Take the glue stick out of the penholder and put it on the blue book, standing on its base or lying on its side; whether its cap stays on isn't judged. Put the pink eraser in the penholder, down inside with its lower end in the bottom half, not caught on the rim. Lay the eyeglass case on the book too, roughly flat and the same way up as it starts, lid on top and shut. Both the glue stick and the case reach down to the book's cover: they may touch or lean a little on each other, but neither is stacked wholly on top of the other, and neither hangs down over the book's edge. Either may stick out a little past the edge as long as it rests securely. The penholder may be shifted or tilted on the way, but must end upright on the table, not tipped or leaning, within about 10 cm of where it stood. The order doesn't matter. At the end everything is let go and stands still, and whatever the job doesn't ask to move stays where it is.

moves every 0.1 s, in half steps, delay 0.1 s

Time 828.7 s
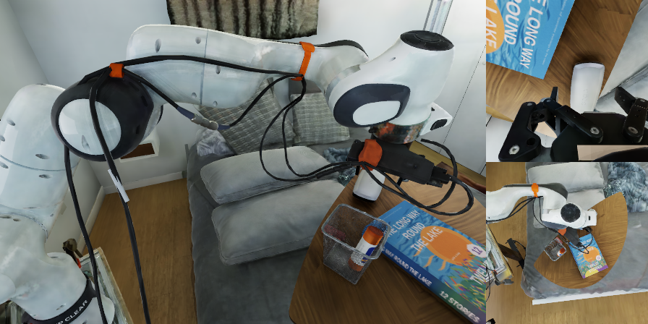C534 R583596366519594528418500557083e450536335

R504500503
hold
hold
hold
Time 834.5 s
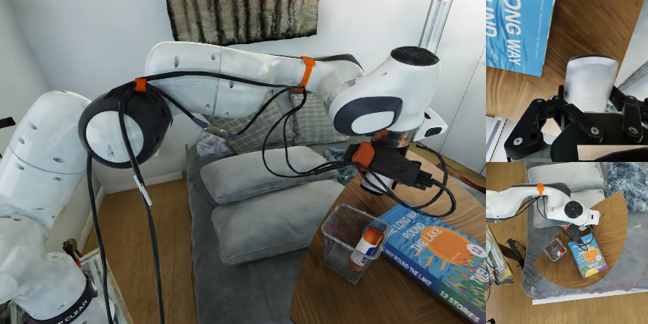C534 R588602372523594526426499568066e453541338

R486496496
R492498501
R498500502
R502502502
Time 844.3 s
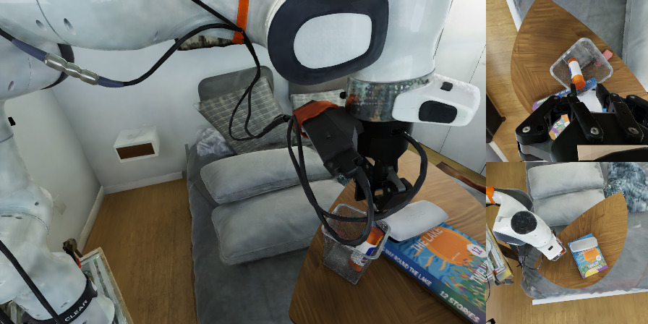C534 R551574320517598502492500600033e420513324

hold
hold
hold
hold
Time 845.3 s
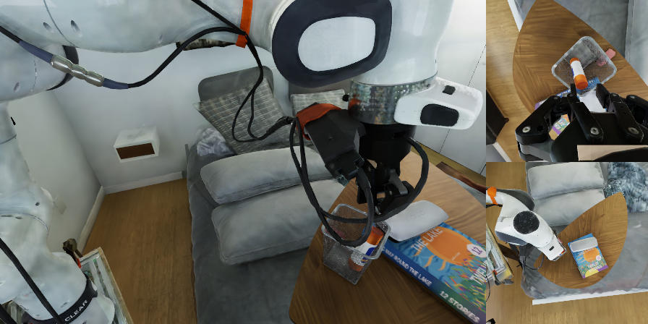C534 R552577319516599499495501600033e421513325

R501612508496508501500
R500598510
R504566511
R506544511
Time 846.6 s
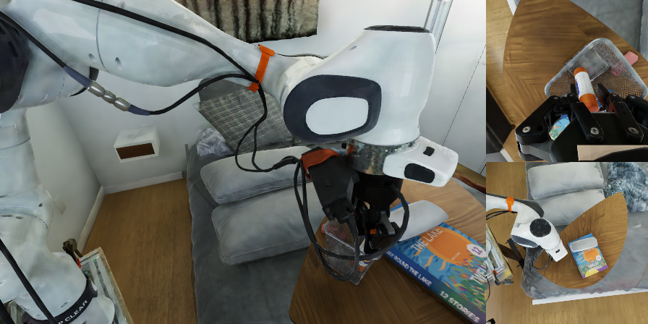C534 R555596319515599495499506600033e426516328

R498504510
R497504504
R496504499
R494502499
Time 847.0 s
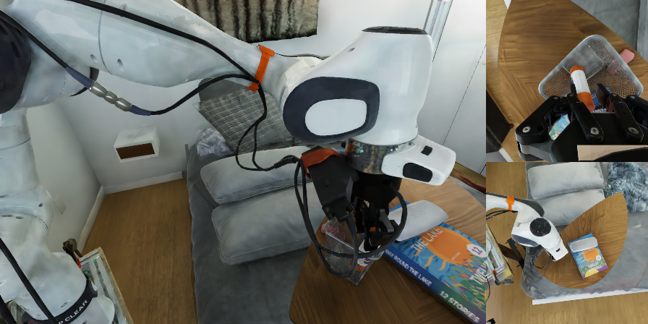C534 R556596320515599496499504600033e426516328

R496500499
R496498499
R496496501
R496496501
R496496501
R496496501
R496496499
R496498499
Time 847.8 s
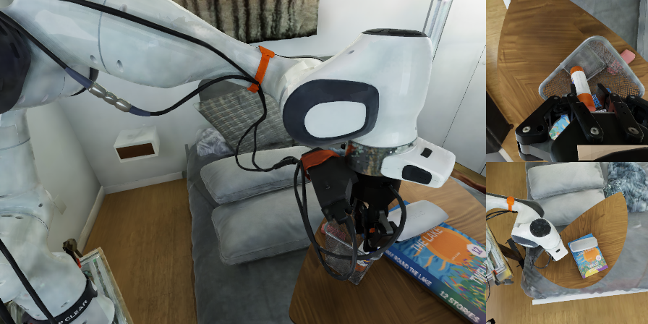C534 R556597320515599496499504600033e426516328

hold
hold
hold
hold
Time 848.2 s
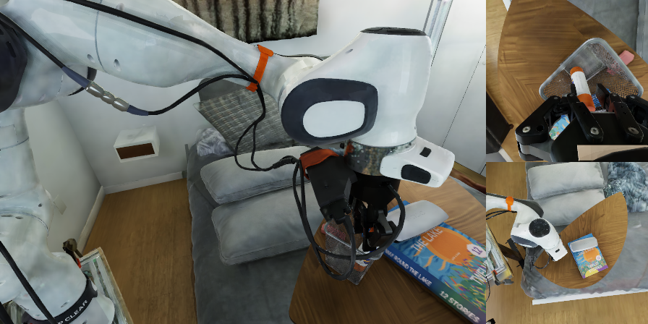C534 R555596320515599497499504600033e426516328

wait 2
R496500497
R493500495
R493500495
R495498495
R505498497
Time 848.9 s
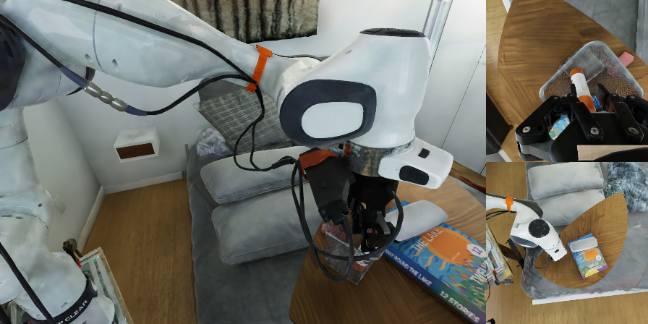C534 R555597320515599497499503600033e425516327

R513498496
R517498497
R521498497
R521498497
R520498499
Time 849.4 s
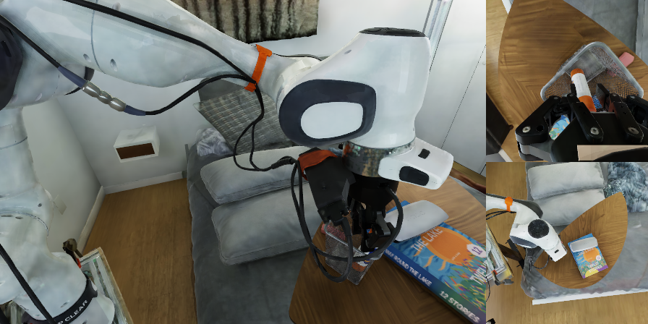C534 R554596320515599497500503600033e425516327

R518500499
R518500499
R518500499
R519500497
R519500497
R514502498
R508504499
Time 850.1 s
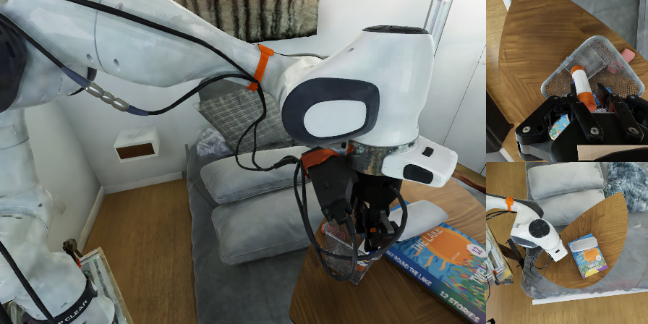C534 R556596319516599497500504600033e426516328

hold
hold
R494498499
R494496499
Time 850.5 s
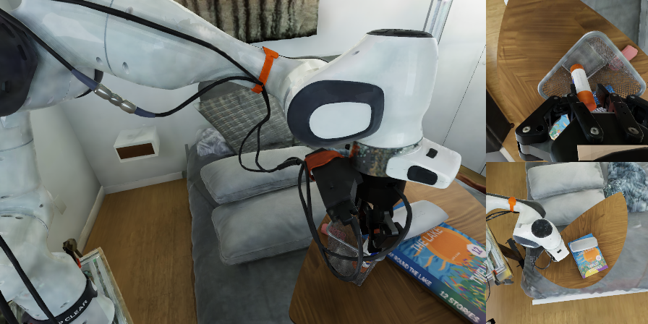C534 R558597320516599496500504600033e428517328

R494496499
R496498499
R496498501
R496500501
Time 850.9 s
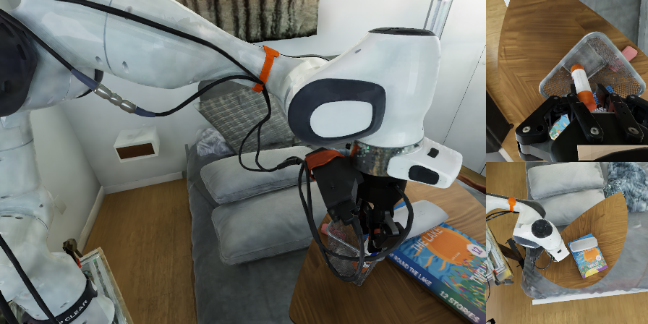C534 R557596319515599496499504600033e428517328

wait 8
R498500500
R500500500
R502500500
hold
R504498501
hold
R504500501500500500467
R504500499500500500467
R504498499500500500470
R504500499500500500473
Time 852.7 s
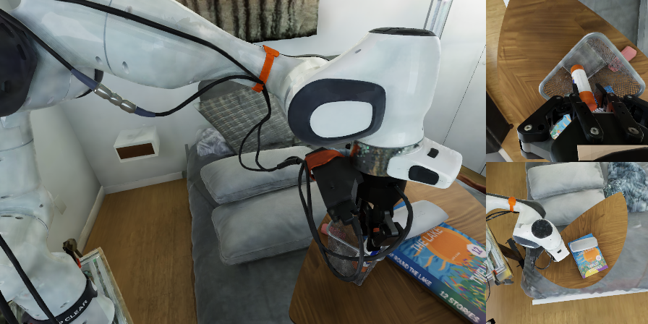C534 R557596320515599496499504600027e428517328

R504500499500500500473
R504500499500500500473
R504500499
R504500499
R504500499
R505500497
R498480498
R492460497
R488420498
R484386497
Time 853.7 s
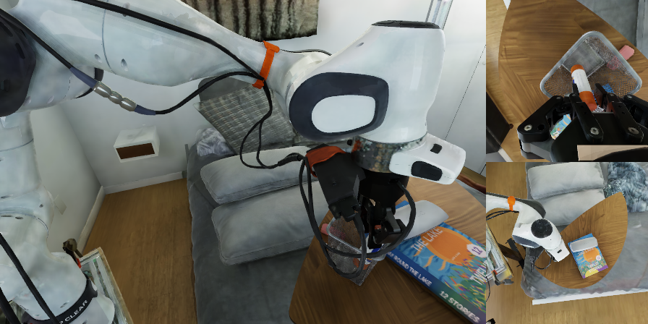C534 R557594320515599497499503600027e428517328

R484364497
R485356495
R489378492
R493406491
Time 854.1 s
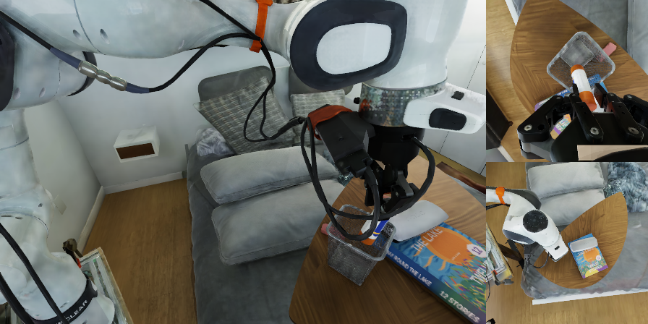C534 R556575321515599499499501600027e426516327

R498446489494502499490
R502476490494502499490
R504496488494502501490
R502502488494502501490
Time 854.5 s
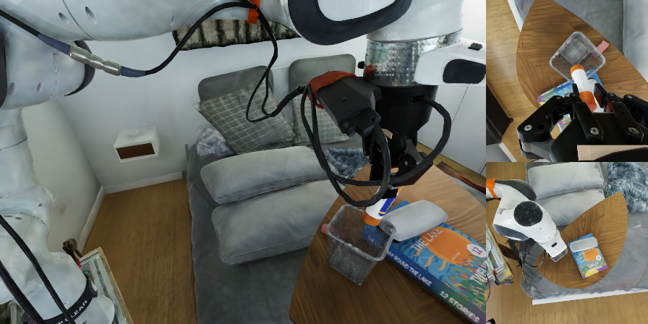C534 R555565321516599499498501600027e425516326

R504504488494502501490
R504502488494502501490
R504502488494502499490
R503500492
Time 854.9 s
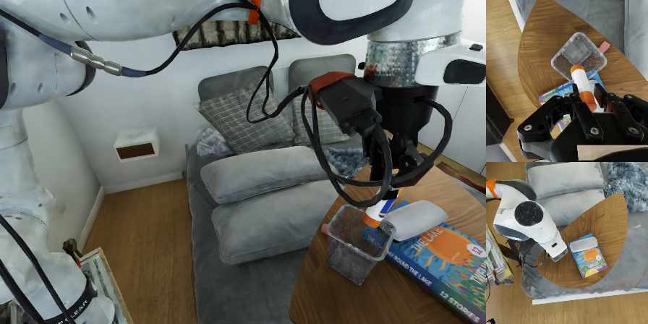C534 R555566320515599498498503600027e426516326

R503500496
hold
hold
R502500502
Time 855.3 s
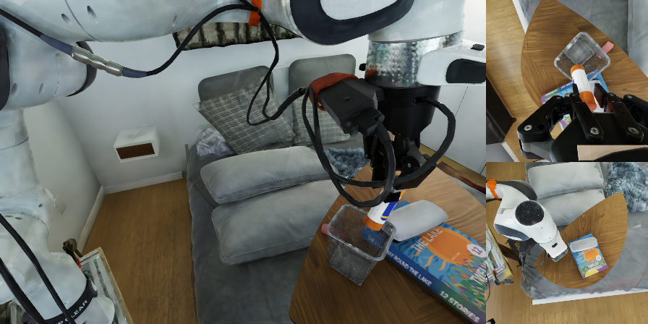C534 R555566319515599496498504600027e426516326

R502500502
hold
hold
hold
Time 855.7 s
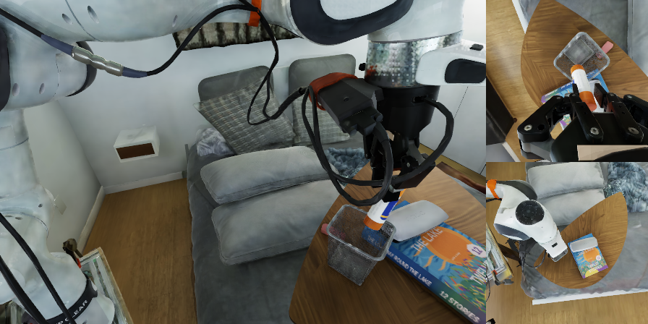C534 R555566319515599496499504600027e426516326

hold
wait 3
R525496498
R550490494502502498490
R595490489506508489490
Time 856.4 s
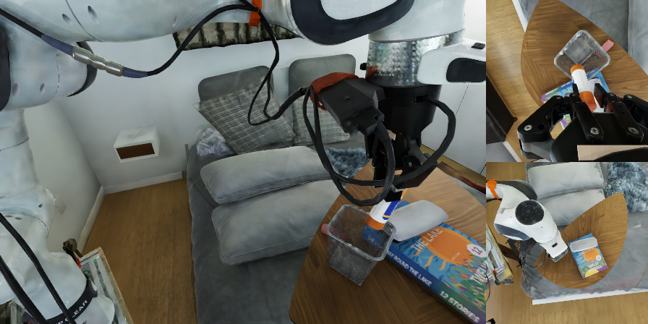C534 R557565319517598496500504600027e428517326

R632494487511512482490
R644532487514516476490
R644566489515518470490
R617596493515518472490
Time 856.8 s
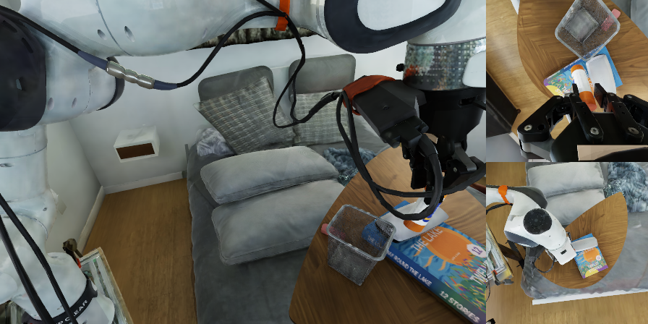C534 R572565316526596499506500600027e436522326

R589610498515516472490
R552598502513512480490
R525582506513510484490
R505556507510506489490
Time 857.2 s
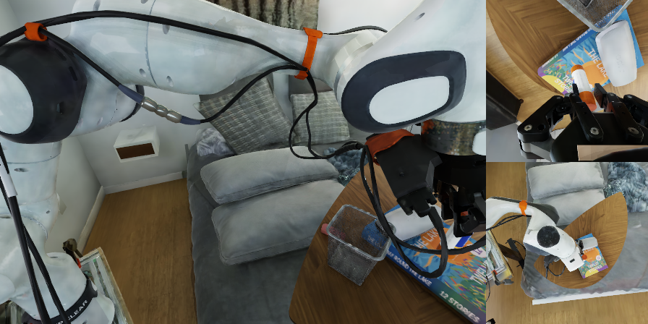C534 R587581314539592500513494599027e442526327

R496538510509504491490
R490526511509502495490
R488518512509502497490
R486510512506500499490
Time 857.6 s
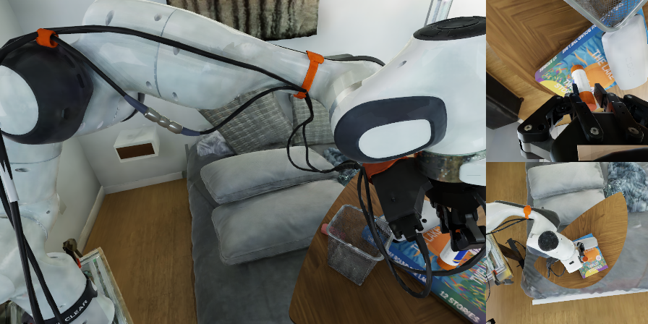C534 R589588313543590501515492598027e442526328

R486502512506500499490
R486500512506500499490
R486500512506500499490
R486500512
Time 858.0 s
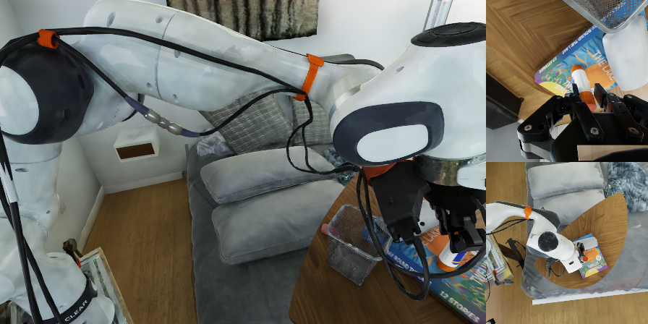C534 R589589313543590501516492598027e442526328

R484500512
R484500510504500501521
R487500508502498500521
R491500503502498500521
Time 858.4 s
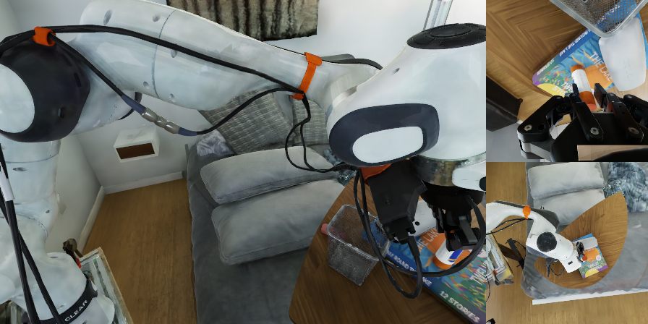C534 R588589315543590503516489598030e441525328

R496500497500500500514
R499500494498500500506
R503500494
R505500497
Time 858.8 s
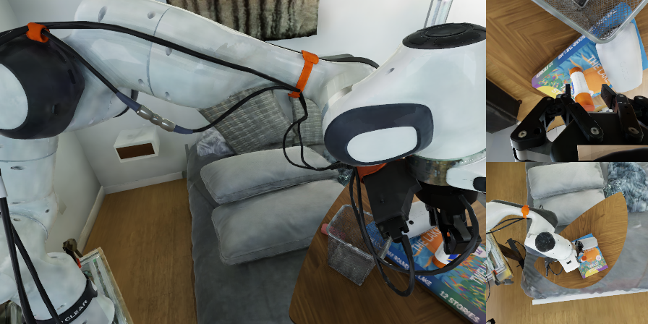C534 R587589315543590504516488598048e440524328

R504500499
R504500499
R504500499
R504500499
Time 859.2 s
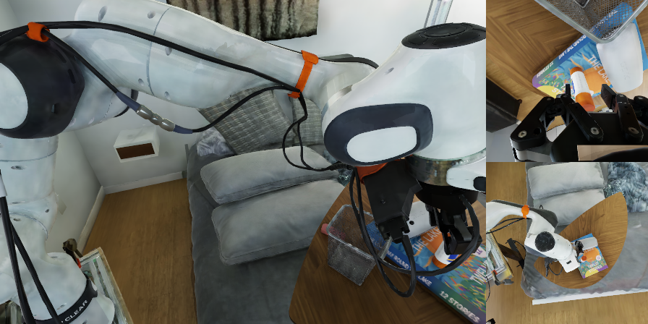C534 R587588315543590503516489598048e440525328

hold
hold
hold
hold
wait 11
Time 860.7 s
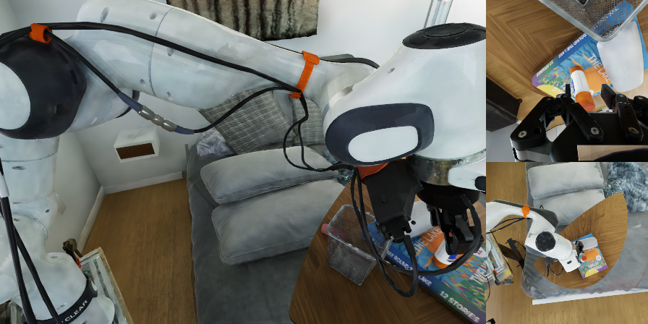C534 R587589315543590503516489598048e440525328

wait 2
R483482503
R466464507498502500500
R431444523495510495500
R398426540493518491500
R366436565492526485500
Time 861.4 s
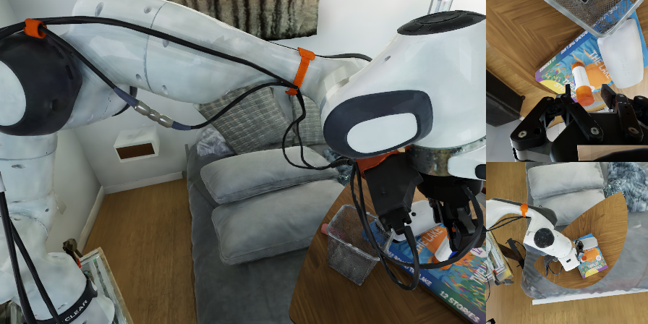C534 R585582315546589496519494598048e435522329

R341454582495530483500
R329486592495532481500
R327510596497534481500
R330530598497532479493
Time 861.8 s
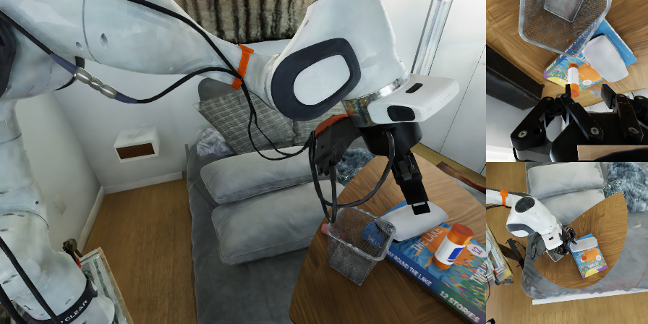C534 R571574324552583480534501594048e419513329

R336542601498532477493
R344558600497530479495
R348568599495528481500
R376586577496524485500
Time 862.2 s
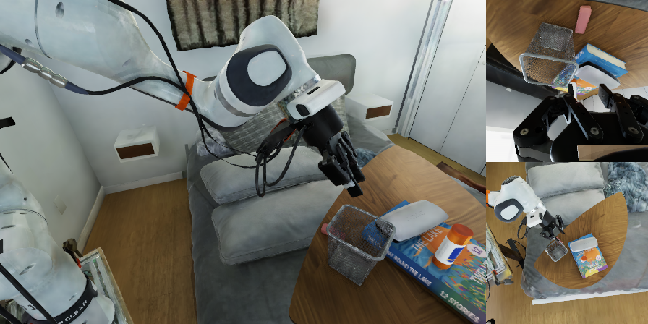C534 R553579338557575466550502586040e406509323

R404600555498518489500
R442596523499510494500
R470586499500506498500
R485558495
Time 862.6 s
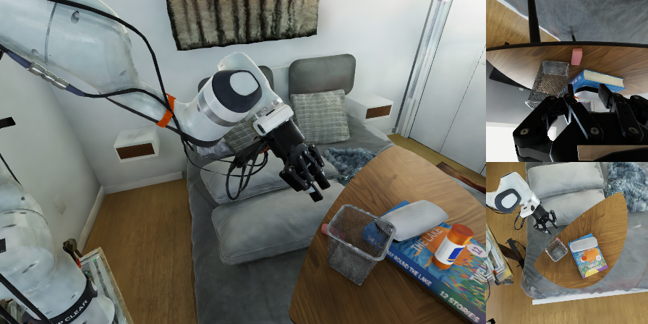C534 R542591346558570458558501581040e403508324

R490536500
R489520502
R489512504
R487510506
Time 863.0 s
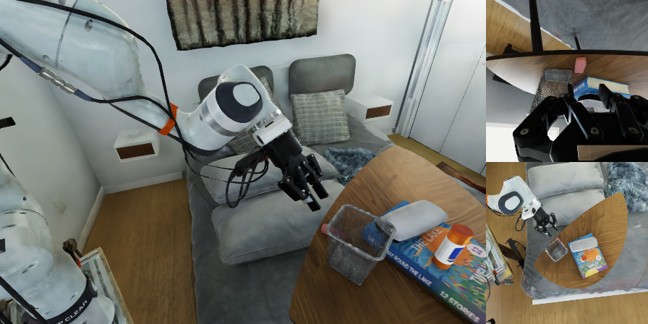C534 R542596345557570457559501580040e405509325

R487508504
R488506502
R488502502
R490496500
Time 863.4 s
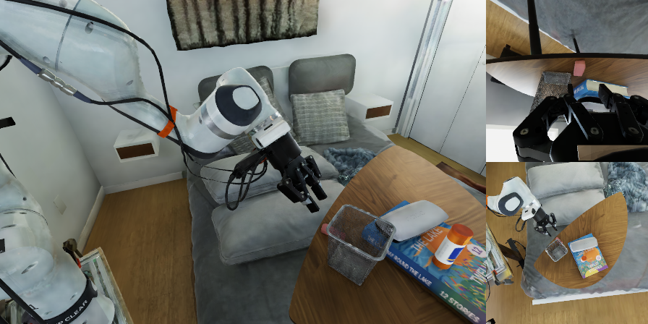C534 R541598346557571458559500581040e404509325

R492494501
R496494501
R498496500
hold
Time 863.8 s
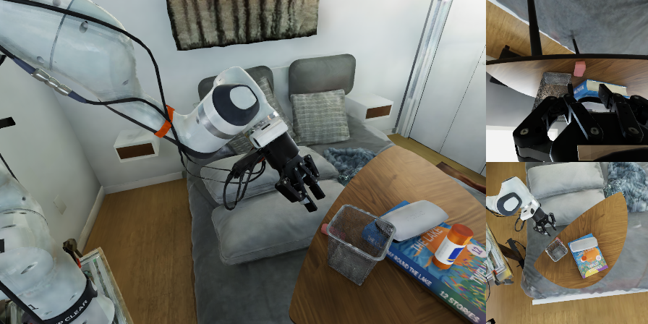C534 R540597346558571459558499581040e404508324

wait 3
R509520493
R518538489
R529558482
R540572480
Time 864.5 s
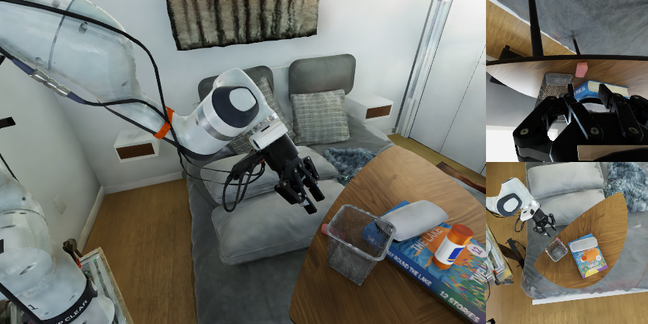C534 R541600344557571459558500581040e405509325

R541570482
R541564484
R538546490
R536532492
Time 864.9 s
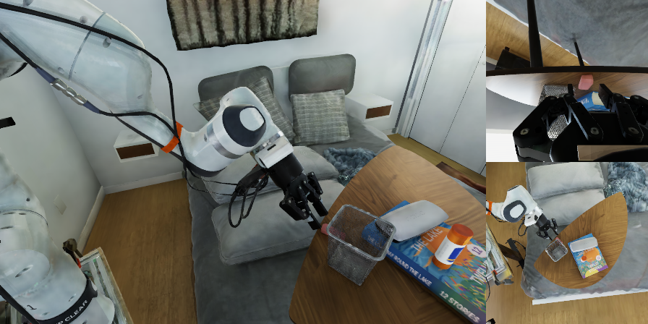C534 R543608342557571459558501581040e409510327

R533520495
R533514495
R531508499
R528504501
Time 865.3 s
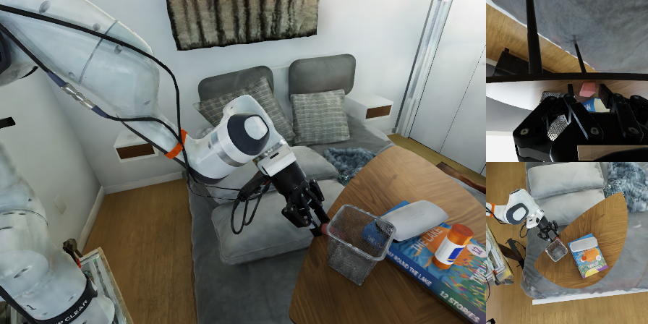C534 R544612341556572459558501581040e411511329

R528502501
R526500500
R526500500498502498483
R522502502498502498483
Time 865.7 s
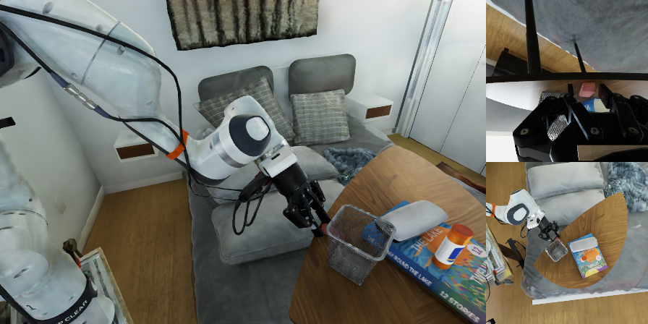C534 R545612340557571459558500581039e412511330

R516502503498502498486
R507502505500500500495
R501500504
R497498504
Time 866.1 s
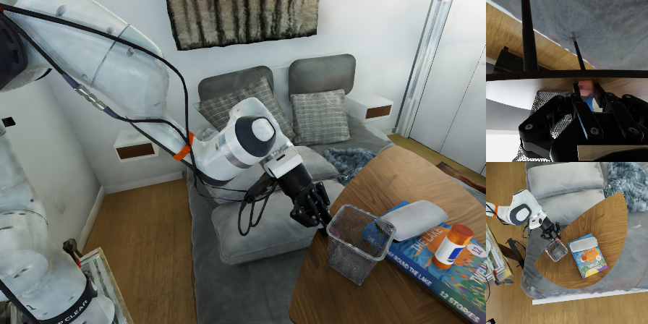C534 R548612340557571458559500581023e414512331

R496498501
R494498501
R494500501
R494500499
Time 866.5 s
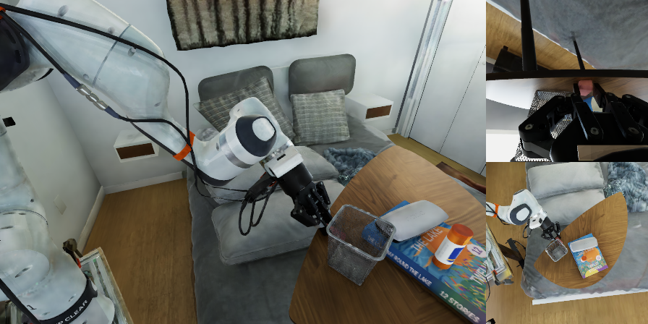C534 R549612341557570458559500581023e414512332

R494500499
R494500499500500500477
R494500499500500500477
R494500499500500500479
R494500499500500500480
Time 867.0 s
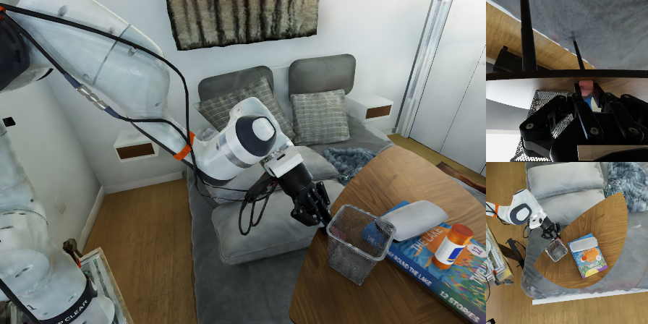C534 R548612341557570458559500581020e414512331

R494500499500500500480
R494500499
R494500499
R494500499
R494500499
R492478509
R489456518
R487420542504506503490
R486394561507512505490
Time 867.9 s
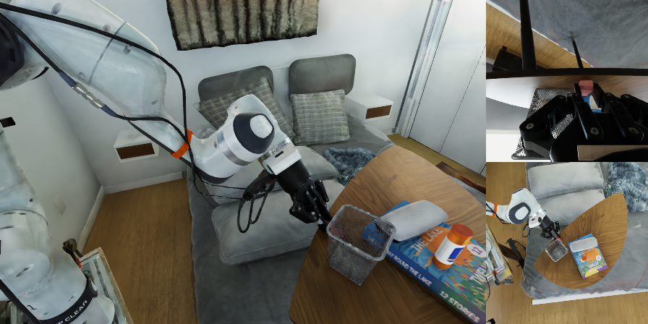C534 R547609343558571459559499581020e412511330

R489384571518524513490
R494386572526534516490
R500398561531542521490
R506410554533546524490
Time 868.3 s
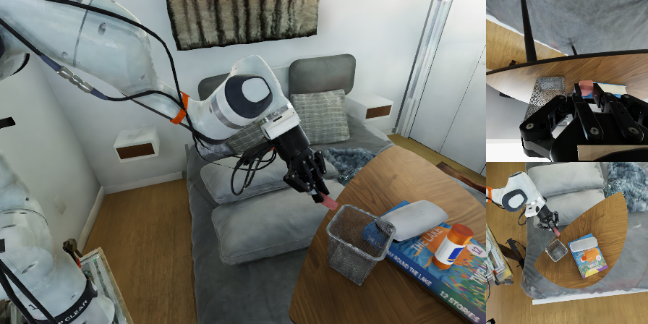C534 R544594351549578460569494572020e408510329

R511416542535548524490
R518422537535548524490
R528430517534548526490
R533434495534550526490
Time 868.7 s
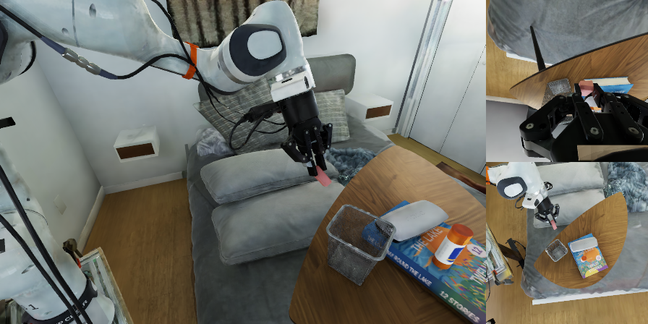C534 R540580356530590468585489551020e410511331

R542448466534550526490
R545460447537550524490
R548480427537548524490
R550492415535548524490
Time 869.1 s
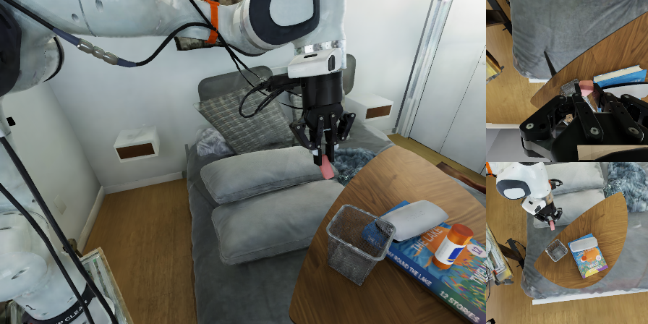C534 R542571348510598484597493522020e418513332

R555510399525534518490
R561520388516522513490
R556528402507510507490
R550530419503504507490
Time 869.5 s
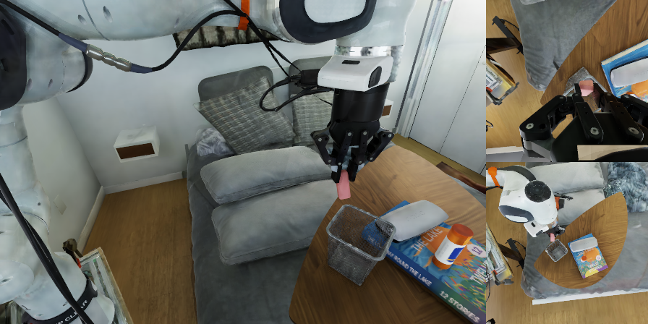C534 R546571333502600494600498506020e425516330

R539522458
R531514485
R526508502
R521504505
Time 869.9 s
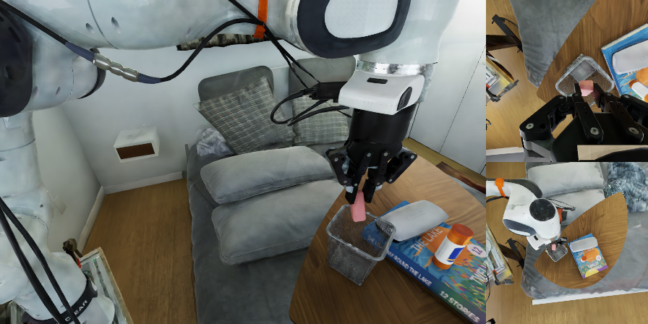C534 R549574324501600494600499504020e429517329

R519504505
R519506505
R520504501
R518502499
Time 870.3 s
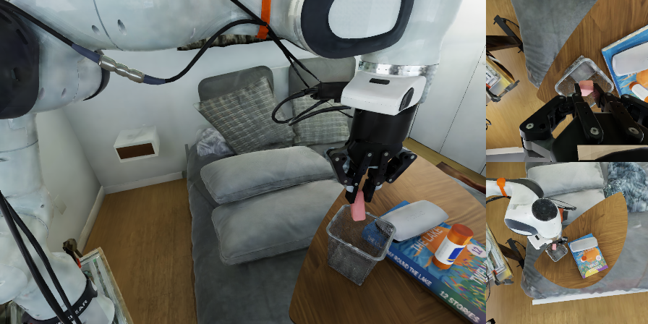C534 R549575325500600495600501505020e430518329

R512496500
R506492501
R499492504
R497494504
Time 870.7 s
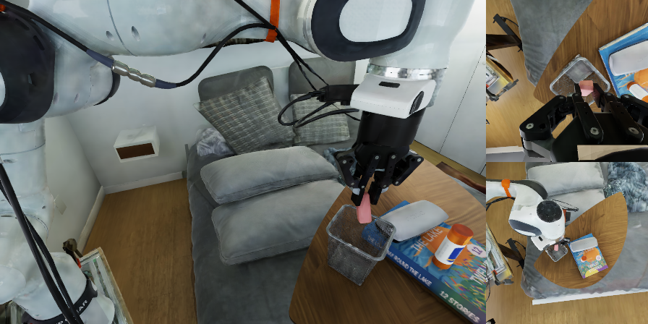C534 R552575325500600494600501505020e433520330

R495498503
R496500501
R494500501
R494500499
R494500499
R494500501
R494500501
R494500501
R494500501
R494500501
R496502499
